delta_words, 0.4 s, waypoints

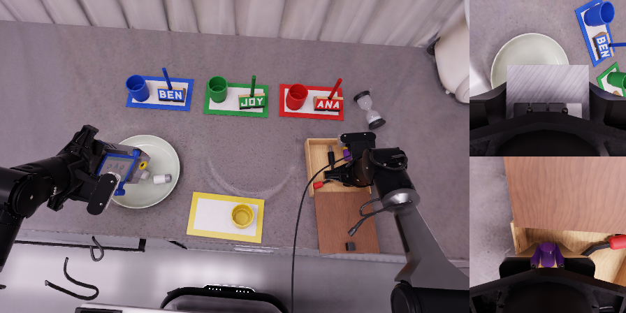R 306 740 223, 13 98 17, -99 13 -1, 21. L -279 564 203, 3 86 51, 48 -46 75, 70. Camera 762, 1 94 35, 100 -1 0

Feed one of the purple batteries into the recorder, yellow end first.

R left 1 up 32 tipaway 0 close 21 L right 0 tipaway 0 close 41
